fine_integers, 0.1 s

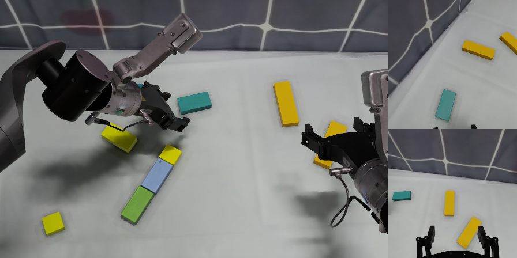R 462 -219 159, 79 14 -60, 16 -99 -2, 71. L 549 34 63, 32 -48 -82, -83 -56 0, 55. Camera 117 -6 852, 45 0 -90, 1 -100 0
46235,-21866,15896,-27223,-2009,-13679,7060,54884,3399,6303,24347,-12840,7642,5538

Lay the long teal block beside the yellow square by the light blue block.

46235,-21866,15896,-27223,-2009,-13679,7060,56009,3352,5893,23917,-13415,7507,5634
